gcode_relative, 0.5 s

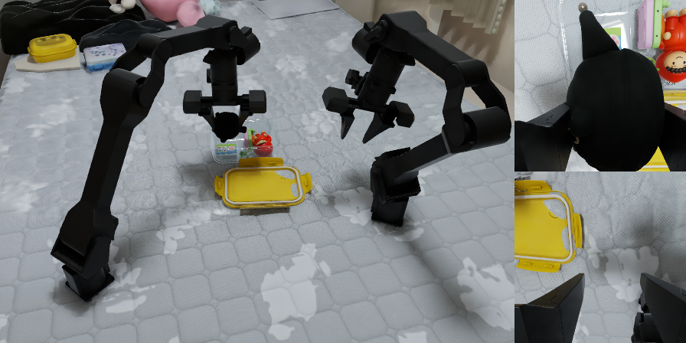R 113 -265 154, 7 24 -97, -24 -94 -25, 46. L 295 -25 110, 11 -2 -99, -27 -96 -1, 50. Camera -574 164 680, 75 -23 -62, -29 -96 0

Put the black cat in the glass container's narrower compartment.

T1 G91 G1 X0.0 Y0.0 Z0.0 A0.0 B0.0 C0.0 S46.5
T2 G91 G1 X30.4 Y-5.8 Z-3.0 A-0.1 B-0.2 C3.4 S46.7
